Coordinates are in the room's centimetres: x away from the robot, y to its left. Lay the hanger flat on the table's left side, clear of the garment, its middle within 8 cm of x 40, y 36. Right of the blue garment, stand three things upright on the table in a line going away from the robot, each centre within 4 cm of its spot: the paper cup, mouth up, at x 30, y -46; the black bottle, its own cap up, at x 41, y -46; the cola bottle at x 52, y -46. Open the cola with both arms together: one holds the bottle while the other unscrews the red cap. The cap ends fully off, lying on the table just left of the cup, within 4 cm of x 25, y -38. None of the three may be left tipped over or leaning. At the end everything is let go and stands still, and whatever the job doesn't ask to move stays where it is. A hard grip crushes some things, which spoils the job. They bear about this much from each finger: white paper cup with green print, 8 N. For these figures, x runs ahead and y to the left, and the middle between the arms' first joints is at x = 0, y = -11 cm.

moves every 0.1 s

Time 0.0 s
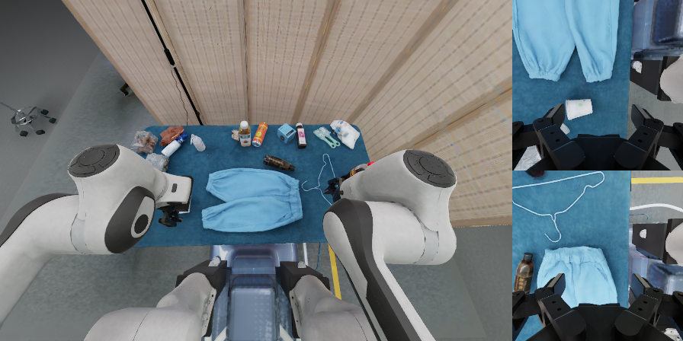C568 R562641268498600500496499400085e560555150 L437643268501600495501495400085e435555153

R508498501 L495507502500494502500
R517495502 L490513504500487503500
R535490504 L480528508500474506500
R551486505 L470542511499464510500
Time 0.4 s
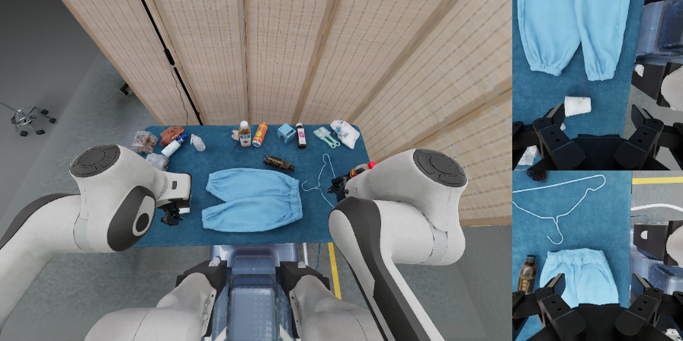C568 R566640269498600501495501400085e560555151 L435646269500600496516496401085e436554155

R562483506 L463552512497458512500
R566483506 L460557513495455513500
R566483506497499500500 L461558513494453512500
R566484507496498499500 L462557514493453512500
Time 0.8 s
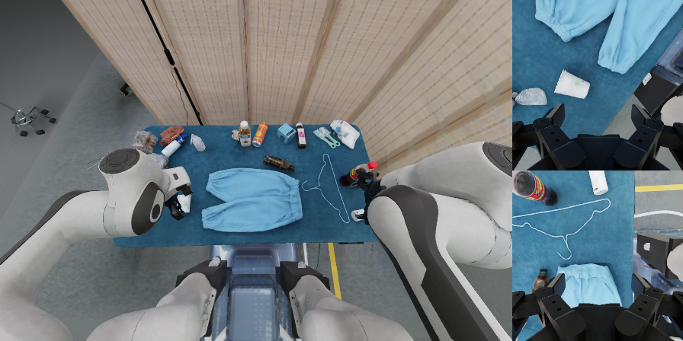C568 R585634271497600504494504400085e560554153 L425660272492599491558497419085e441550169

R565485507495498499500 L465556514492453511500
R565485507495498499500 L467554516491453510500
R555488506495498500500 L470554517490453509500
R545491505495499500500 L472554518489453508500
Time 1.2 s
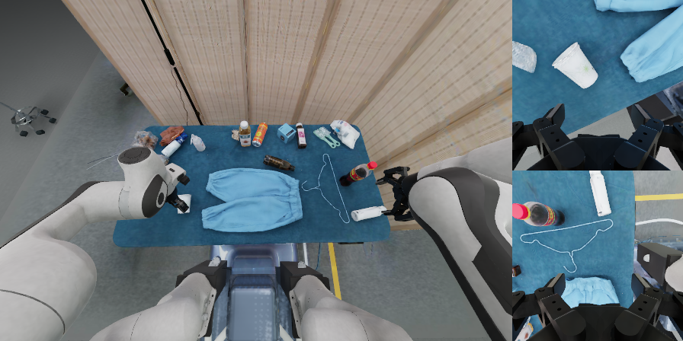C568 R602629273497600504494504400085e561552159 L416675274491597478590498456085e438548189

R529496503495499500500 L475555517488454506500
R516499502495498499500 L477555517488454505500
R508501500495498499500 L481548515489462503500
R505501498496498499500 L485540512490468502500
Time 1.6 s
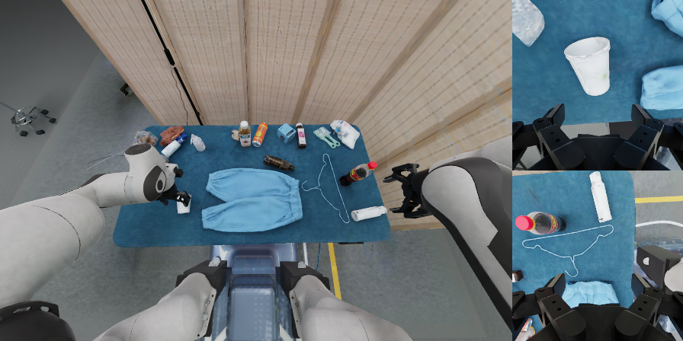C568 R606628275497600503494503400085e562551163 L410689277499594466600499497085e430550209

R505500497496498499500 L490526509493480501500
R504500497496498499500 L495514506495488500500
R504500499497498499500 L499505503497493500500
R503501500 L500500501498495500500
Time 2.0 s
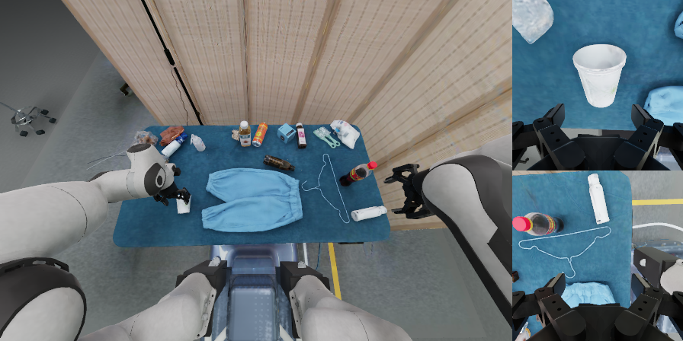C568 R607628274498600500496500400085e563550163 L408694279503593463600500508085e426553217

L501499499498496500500
L501500498498497500500
hold
hold
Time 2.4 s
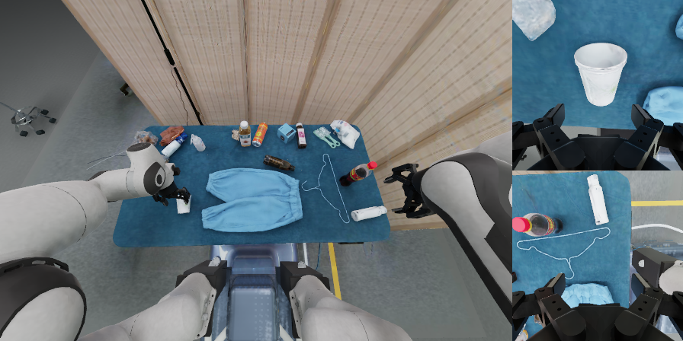C568 R608629274498600499496499400085e563550165 L408693278503592462599501510085e426553217

hold
hold
hold
hold
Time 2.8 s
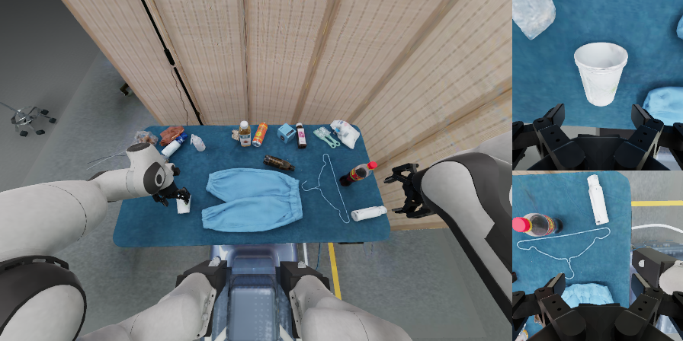C568 R608629274498600499496499400085e563550165 L408694278504592462599501511085e425553217

hold
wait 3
L501507497
L502514495
L503525492
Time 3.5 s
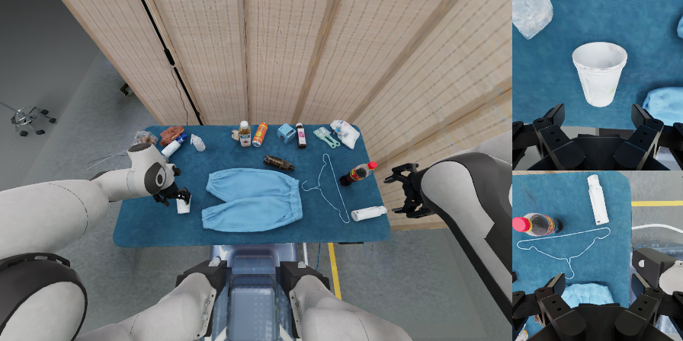C568 R608628274498600499496499400085e563550165 L408695278504592461599500511085e425554219

L504534490501499500500
L503536491
L501535492
L499531495
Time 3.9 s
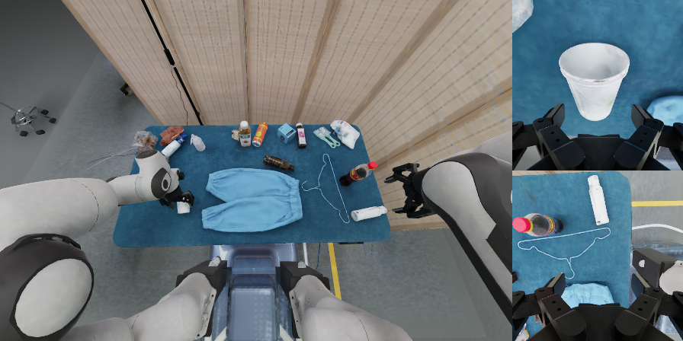C568 R608628274498600500496500400085e563550164 L410704276506592460599499513085e422557224

L496528497
L495523498502502502500
L494520498502502502500
L493513499502502503500
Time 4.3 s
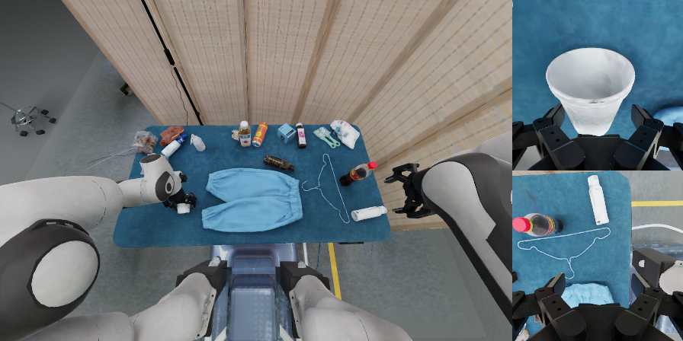C568 R608628274498600500496499400085e563550164 L411710275508592461599498514085e420559228

L493508500502502503500
L493504500502502503500
L493503501502503503500
L493502501502503503500
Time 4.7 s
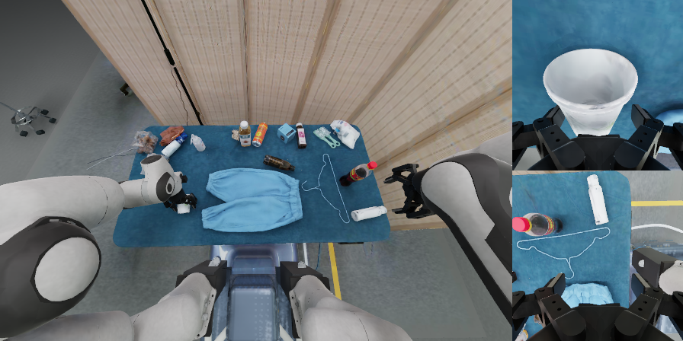C568 R607628274498600499496499400085e563550164 L411711275508592461599498514085e420560229

L493502501502503503500
L494502500502502503500
L497502498
L500502497
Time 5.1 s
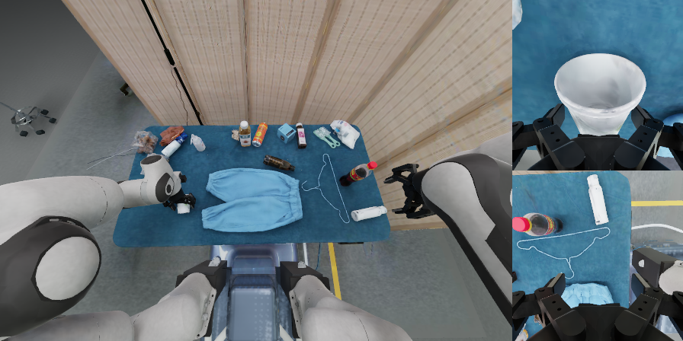C568 R607628274498600499496499400085e563550164 L409712276505592462599500512085e420560229

L502501497
L502500498
hold
hold
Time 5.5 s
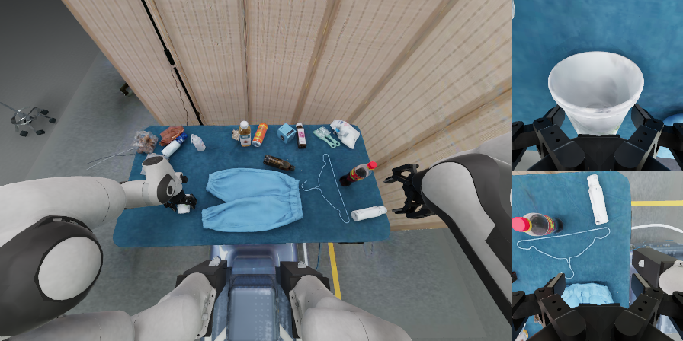C568 R607628274498600499496499400085e563550164 L409712275504593462599501512085e421560229

L499498500
L499498500
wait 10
L500500498499500499478
L500500499499500499478
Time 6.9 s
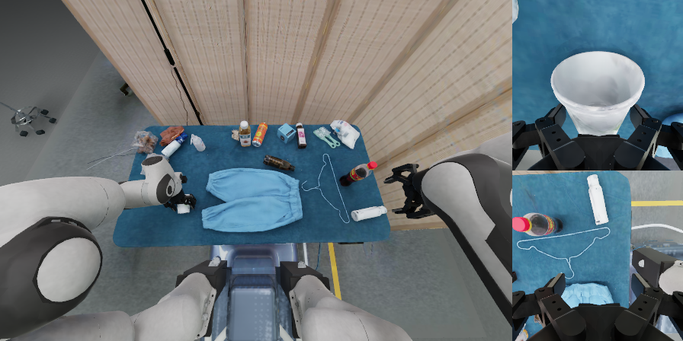C568 R607628274498600499496499400085e563550164 L409712275504593462599501512077e421560228

L500500499499500500481
L500500499499500500491
hold
hold
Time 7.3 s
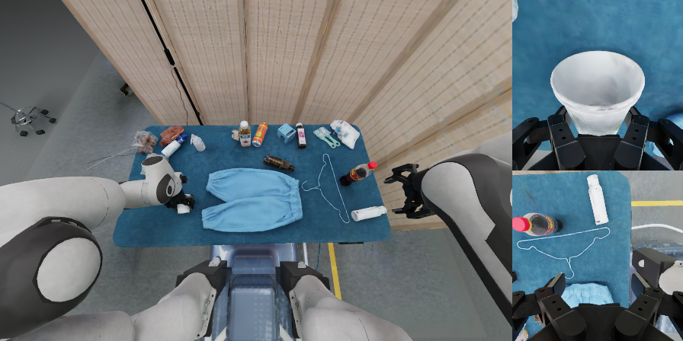C568 R607628274498600499496499400085e563550164 L409712275504593462599501512063e421560228

hold
hold
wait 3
L499499509
L499498517
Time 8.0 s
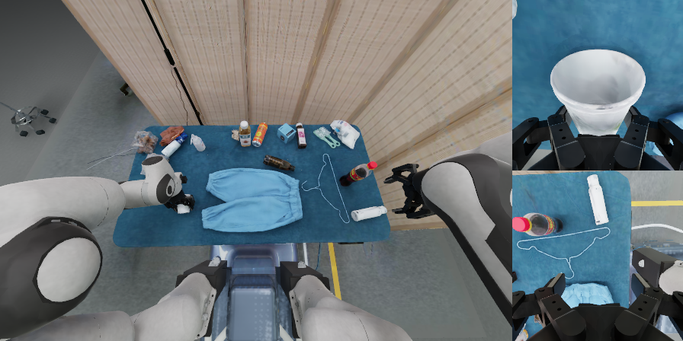C568 R607628274498600499496499400085e563550164 L409712275504592462599501512063e421560228

L498496529505500500500
L497496538510500500500
L499495538520501501500
L500495536529501501500
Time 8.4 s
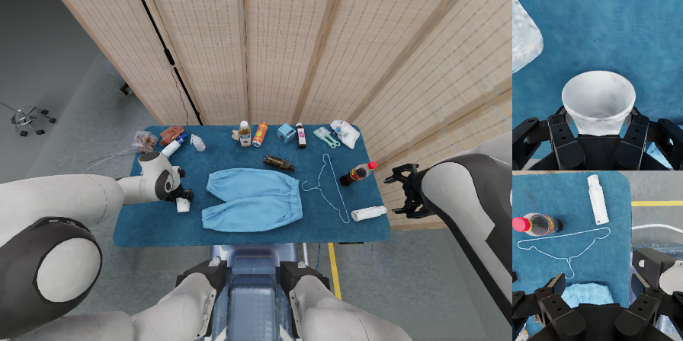C568 R607628274498600500496500400085e563550164 L407710286502596473599501512063e421559228

L502492527534503501500
L502487518536504501500
L502481518537507500500
L501477522538510500500
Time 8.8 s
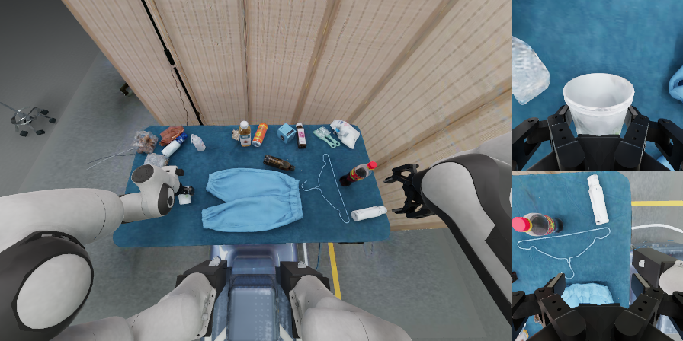C568 R607628274498600500496500400085e563550164 L408707296500600510600499507063e421557223

L500473530538514500500
L498473535538517500500
L499468545536521498500e426520489
L503466556536524495500
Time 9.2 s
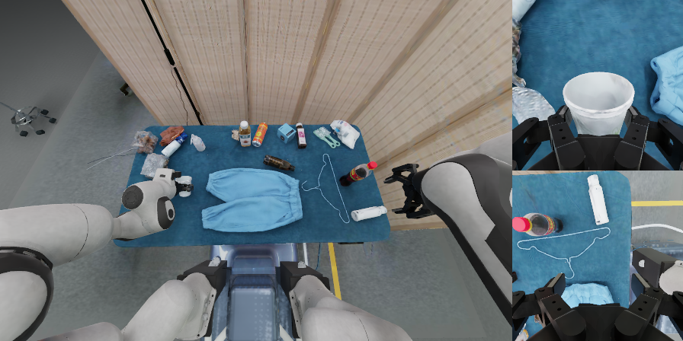C568 R607628274498600500496500400085e563550164 L409698305505590543599501488063e410558218

L506463563533525491500
L508462568531526488500
L506467561526521488500
L503473552522516489500
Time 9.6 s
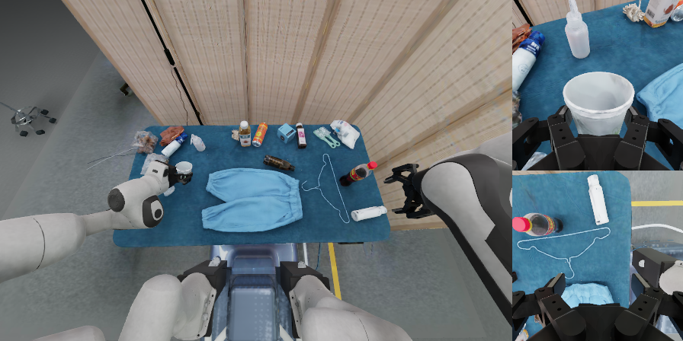C568 R607628274498600500496500400085e563550164 L411688320523576561593501464063e388567212

L502484535514509491500
L503492522509505493500
L503496513505503496500
L502497508504502498500
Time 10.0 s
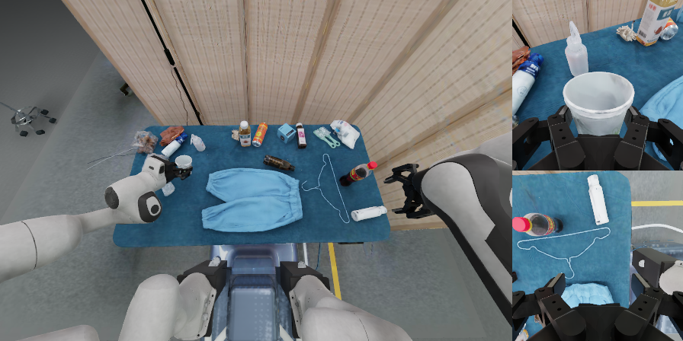C568 R607628274498600500496500400085e563550164 L412685326530569566591499459063e377575209

L499497506503502499500
L498498505
L497499504
L498500502
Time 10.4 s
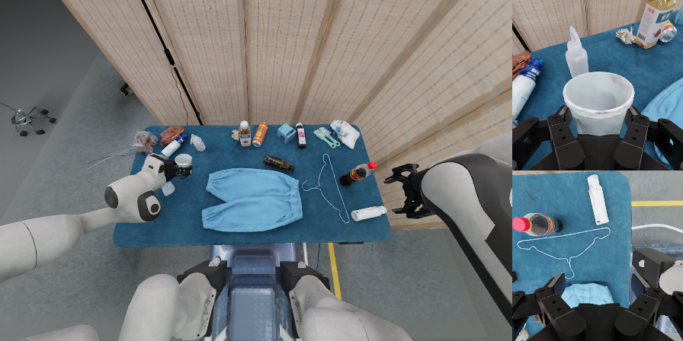C568 R607628274498600500496500400085e563550164 L412685327530568567591500458063e376577209

hold
hold
hold
hold
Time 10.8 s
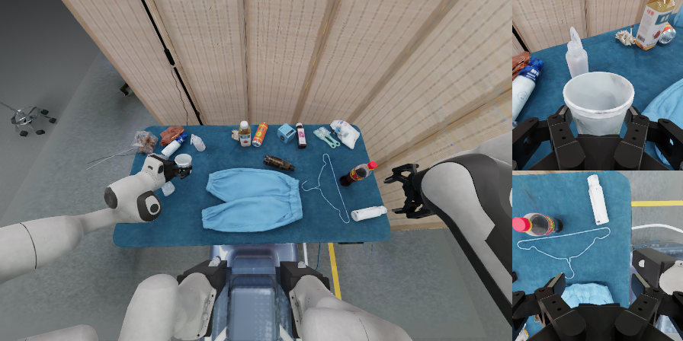C568 R607628274498600500496500400085e563550164 L412685327532567567591500458063e375578208

hold
hold
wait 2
L506500497499502500500
L513499494499504500500
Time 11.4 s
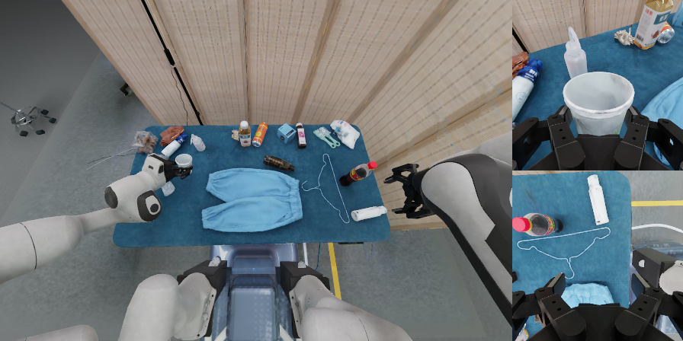C568 R607628274498600500496500400085e563550164 L413685327532567566590500457063e374578208

L532496487500510500500
L549494481501516499500
L567492472501521498500
L577491467501525497500
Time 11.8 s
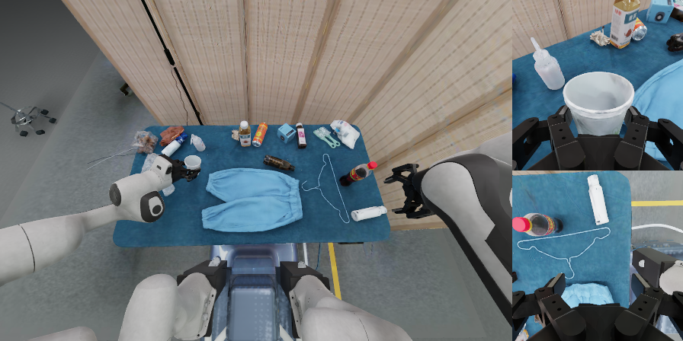C568 R607628274498600500496500400085e563550164 L427683323542568560582500442063e373579207

L583491464502527497500
L585490464502528496500
L585490464502528496500
L586490464502528495500
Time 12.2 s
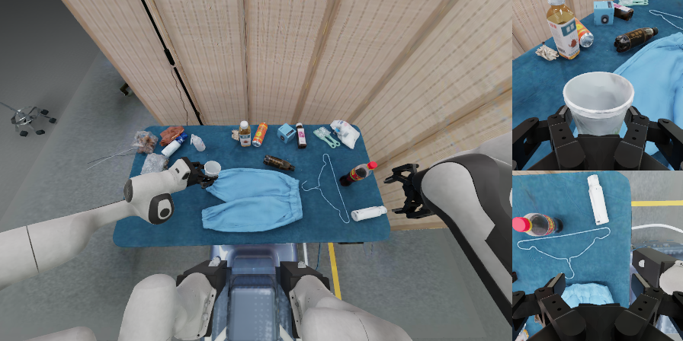C568 R607628274498600500496500400085e563550164 L451680314558568546561501421063e370584206

L586489464501528495500
L587490465501528495500
L589491465500529495500
L590491465500529495500
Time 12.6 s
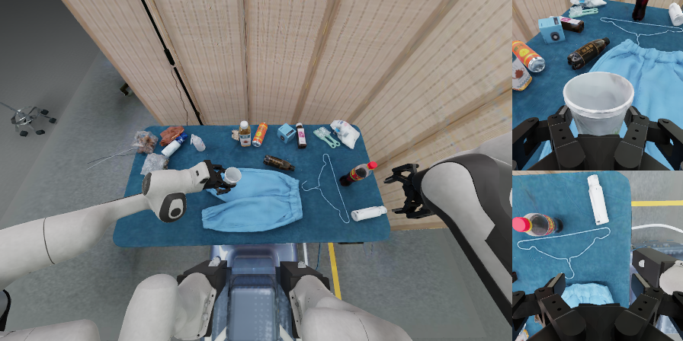C568 R607628274498600500496500400085e563550164 L476676305570566528536501407063e368590212

L590492466499529496500e509524549
L589493468499528496500e516523555
L588496469498526496500
L588498468497525497500
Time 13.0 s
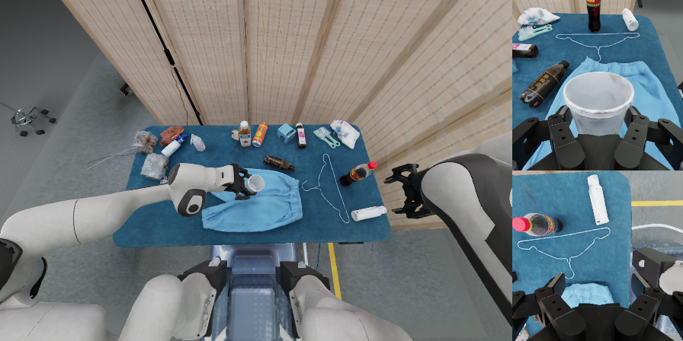C568 R607628274498600500496500400085e563550164 L502674295576565507508502400063e372596226

L588501468497523497500
L588503467497522497500
L588507467496520497500
L587512466496519498500
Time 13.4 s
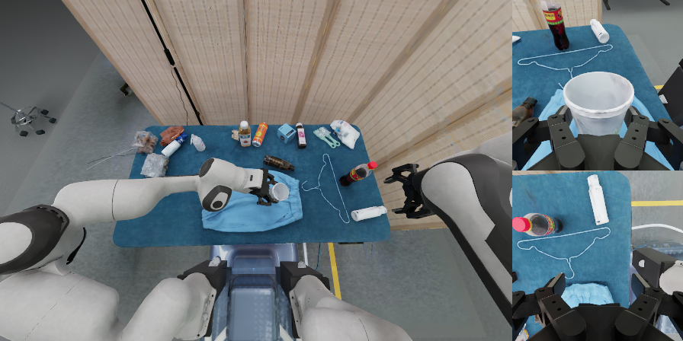C568 R607628274498600500496500400085e563550164 L527673286576564490485502401063e384600243

L586518466496516498500e569513555
L585522465496515498500e575513550
L585525466496512499500
L585526467497510499500
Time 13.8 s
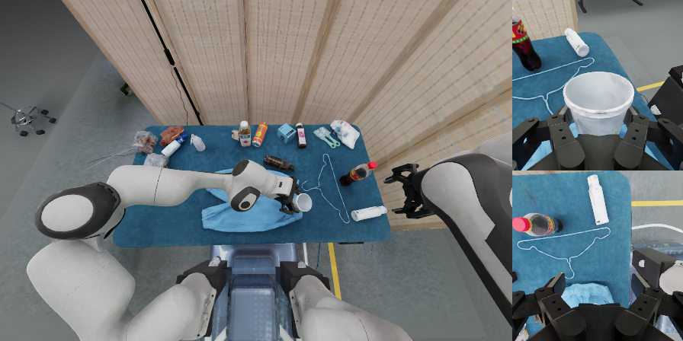C568 R607628274498600500496500400085e563550164 L552677276574563476469501405063e403603258

L585526468498508498500
L585527468498507498500
L580529470497506498500
L575530472497505499500
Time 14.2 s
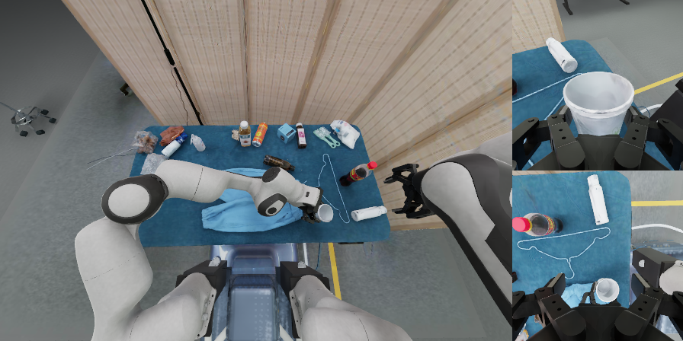C568 R607628274498600500496500400085e563550164 L575683266571563469459501409063e425608266

L560534478497503499500
L548537484497501499500
L533541490497500498500
L523544493498499498500
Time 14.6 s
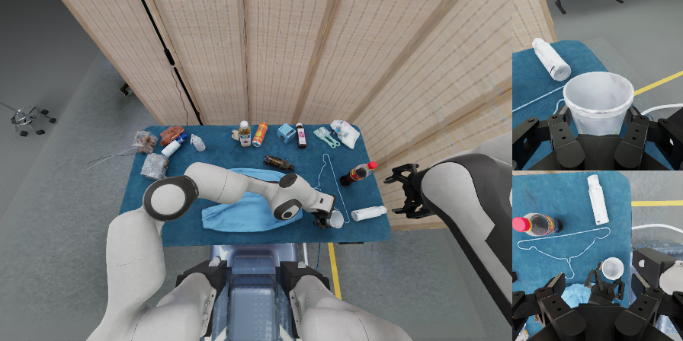C568 R607628274498600500496500400085e563550164 L587693262570563466456500410063e440615268

L516539495498499498500e523523501
L512532495498499498500
L507523497
L503517499
